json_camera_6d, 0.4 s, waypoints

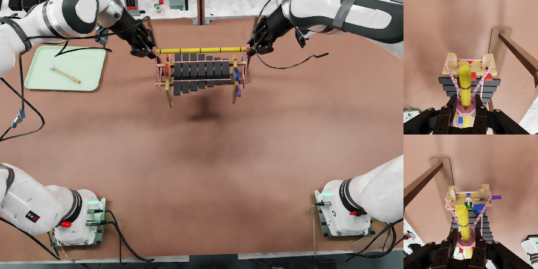R 171 -300 838, -49 30 82, -1 94 -34, 34. L -174 -292 843, 46 29 84, -3 -94 34, 34. Camera 1039, -2 -36 -93
{"right": {"position": [0.171, -0.300, 0.838], "rotation": [0.870, 0.175, 0.461, -0.007, 0.939, -0.345], "gripper": 0.034}, "left": {"position": [-0.174, -0.292, 0.843], "rotation": [-0.887, 0.180, 0.425, -0.026, -0.939, 0.344], "gripper": 0.034}}

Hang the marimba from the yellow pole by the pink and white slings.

{"right": {"position": [0.170, -0.404, 0.862], "rotation": [0.873, 0.183, 0.453, -0.010, 0.934, -0.358], "gripper": 0.000}, "left": {"position": [-0.172, -0.405, 0.869], "rotation": [-0.890, 0.162, 0.426, -0.004, -0.938, 0.347], "gripper": 0.000}}
